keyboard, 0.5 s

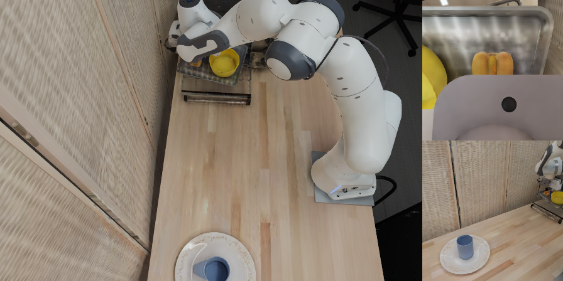R -57 998 889, 3 99 12, -96 0 27, 46. Camera 1127, 0 89 45, 100 0 0

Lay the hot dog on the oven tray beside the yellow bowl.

> x41
